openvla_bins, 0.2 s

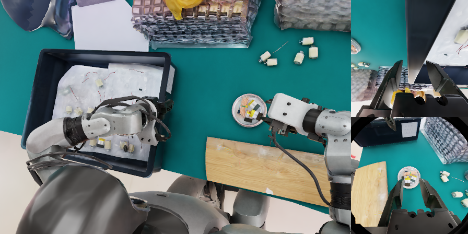R 213 -15 580, -49 -21 84, 37 -93 -1, 32. L -37 -41 685, 37 -29 88, -93 -12 35, 49. Camera 703, -35 -13 -93

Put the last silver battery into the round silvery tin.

128 128 128 128 128 128 103 127 128 127 128 128 128 156
